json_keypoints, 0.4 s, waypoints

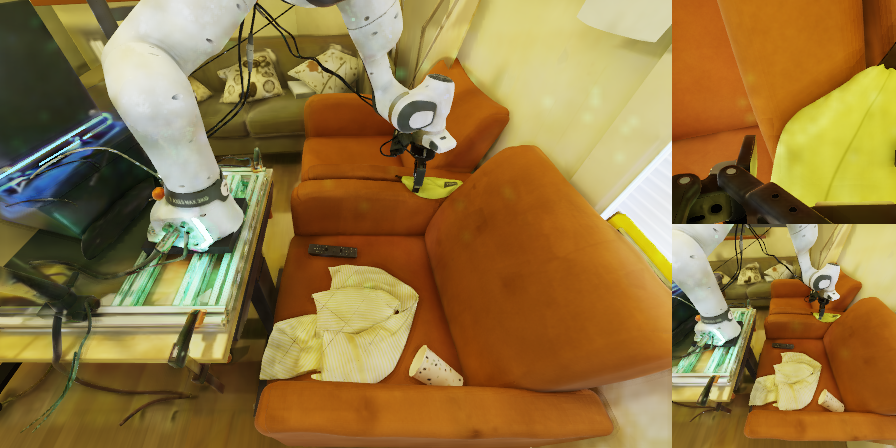R 571 281 214, -2 -3 -100, 23 97 -3, 88. Camera 317 -475 826, -3 68 -73, 100 1 -3
{"arm": {"points": [572.8, 284.0, 334.3, 558.5, 228.2, 216.0, 582.8, 333.1, 212.7]}}

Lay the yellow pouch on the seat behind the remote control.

{"arm": {"points": [577.2, 286.0, 327.9, 563.2, 233.5, 208.1, 589.4, 338.3, 207.8]}}
